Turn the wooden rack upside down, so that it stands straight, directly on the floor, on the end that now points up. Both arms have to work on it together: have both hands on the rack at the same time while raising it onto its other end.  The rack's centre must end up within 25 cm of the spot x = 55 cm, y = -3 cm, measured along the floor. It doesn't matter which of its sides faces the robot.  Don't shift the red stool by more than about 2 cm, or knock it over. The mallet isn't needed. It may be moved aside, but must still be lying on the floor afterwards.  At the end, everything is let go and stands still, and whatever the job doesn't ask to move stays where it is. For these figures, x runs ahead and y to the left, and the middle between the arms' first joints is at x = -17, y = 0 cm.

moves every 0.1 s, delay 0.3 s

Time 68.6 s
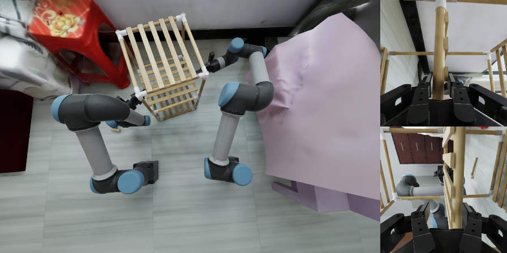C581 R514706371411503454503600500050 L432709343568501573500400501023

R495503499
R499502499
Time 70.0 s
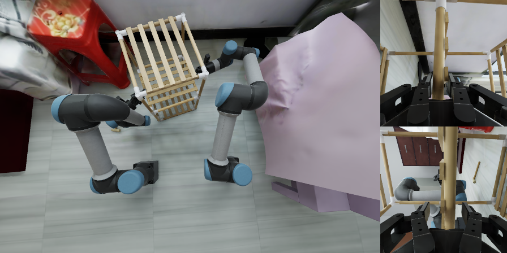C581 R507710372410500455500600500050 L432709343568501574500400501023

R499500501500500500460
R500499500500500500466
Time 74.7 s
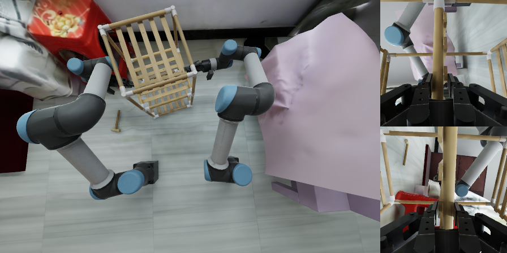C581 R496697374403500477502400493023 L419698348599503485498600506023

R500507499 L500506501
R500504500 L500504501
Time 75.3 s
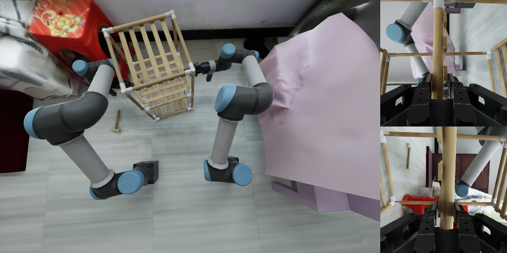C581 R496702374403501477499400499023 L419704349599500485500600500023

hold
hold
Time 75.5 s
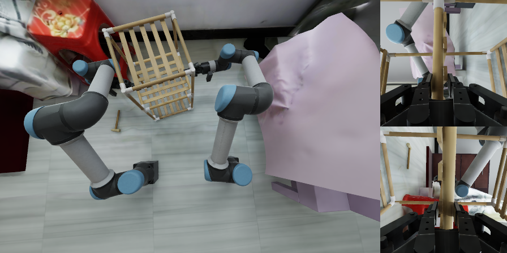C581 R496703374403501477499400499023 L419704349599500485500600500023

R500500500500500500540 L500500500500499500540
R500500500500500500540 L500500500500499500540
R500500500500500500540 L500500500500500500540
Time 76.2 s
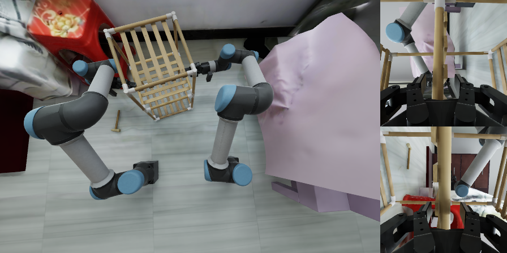C581 R496703374403501477499400500052 L419704349599500486500600500051

R521498507 L473497491500500500506
R524497509 L469495490
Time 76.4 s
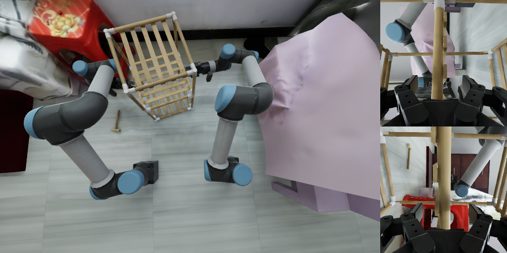C581 R496703374403501477499400500084 L418704348599500486500600500080

R522496508 L472494491
R517497506 L480495493
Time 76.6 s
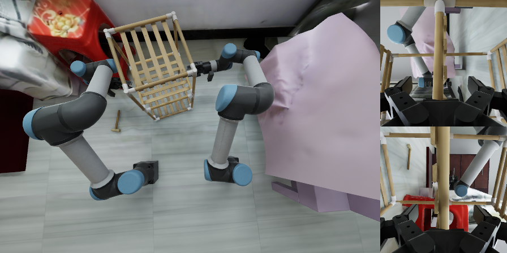C581 R499702375403501477499400500085 L415704348599500486500600500085

R512498504 L486497495
R506500503 L494500498
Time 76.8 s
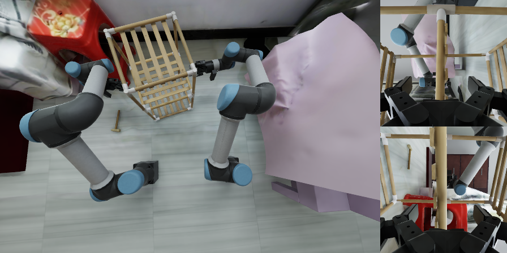C581 R504701376403501477499400500085 L408702346599500486500600500085

R503501503 L497501499
R502502502
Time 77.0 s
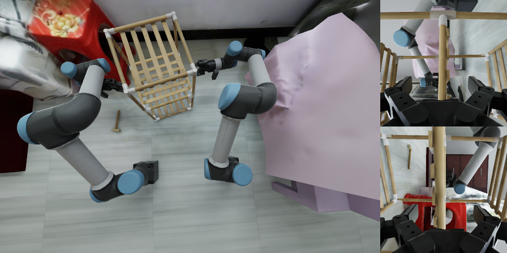C581 R506700377403501477499400500085 L406701345599500486500600500085

R502502502
R502501501
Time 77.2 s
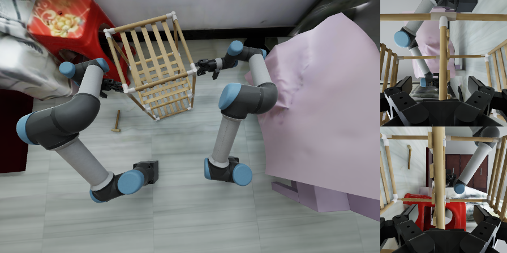C581 R506700377403501477499400500085 L405701344599500486500600500085

R502501501
hold
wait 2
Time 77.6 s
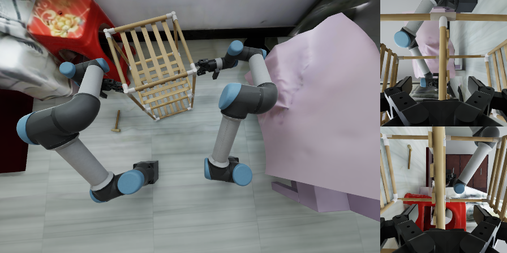C581 R506700377403501477499400500085 L405702344599500486500600500085

hold
hold
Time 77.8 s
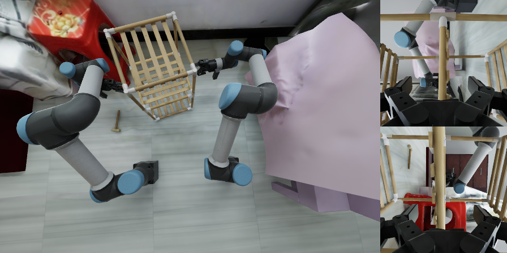C581 R506700377403501477499400500085 L405702344599500486500600500085

hold
hold
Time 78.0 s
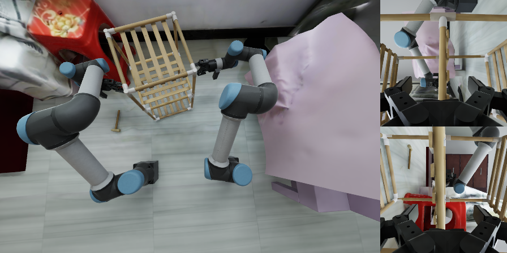C581 R507700377403501477499400500085 L405702344599500486500600500085

hold
hold
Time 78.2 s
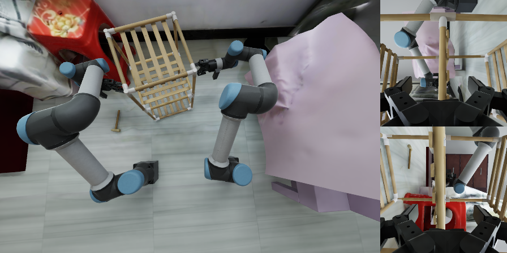C581 R507700377403501477499400500085 L405702344599500486500600500085

hold
hold
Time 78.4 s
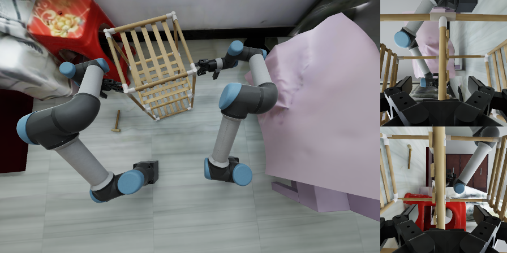C581 R507700377403501477499400500085 L405702344599500486500600500085

hold
hold
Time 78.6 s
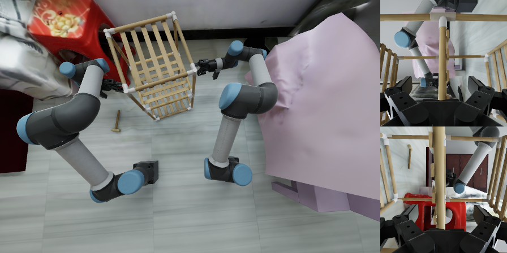C581 R507700377403501477499400500085 L405702344599500486500600500085

hold
hold
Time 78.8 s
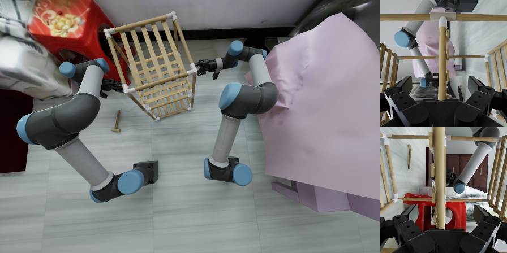C581 R507700377403501477499400500085 L405702344599500486500600500085

done
